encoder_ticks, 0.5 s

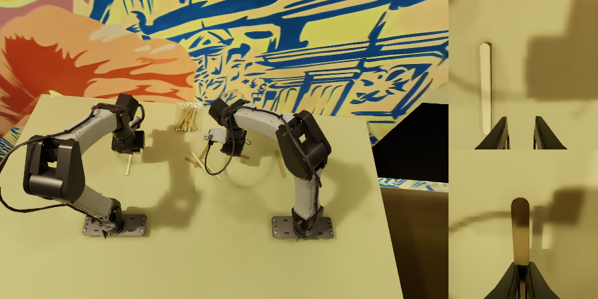R joints 42 111 78 -58 1 -33, 262 -82 52, -1 -3 -100, 96 -27 0, 8. L joints -9 87 53 -54 -1 -14, 252 274 70, 6 1 -100, 10 -100 0, 21. Camera -192 -32 925, 47 -2 -88, 1 -100 2
2520,3314,2934,1386,2057,1675,8,1948,3033,2654,1439,2038,1885,21

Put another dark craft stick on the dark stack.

2472,3235,2873,1381,2072,1799,6,1789,3099,2767,1367,2033,1546,21
